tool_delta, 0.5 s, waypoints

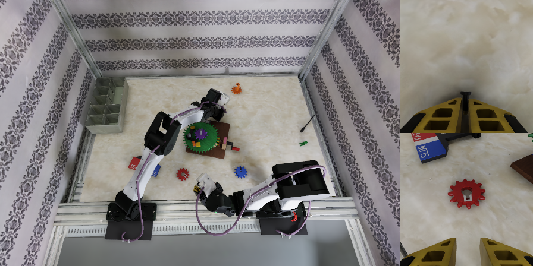R -13 907 270, -65 47 60, 68 0 73, 19. L 100 944 676, 46 73 50, 75 -1 -66, 4. Camera 957, -1 87 50, 100 1 0

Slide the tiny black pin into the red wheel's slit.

R500500500500500500499 L519500484500504500496
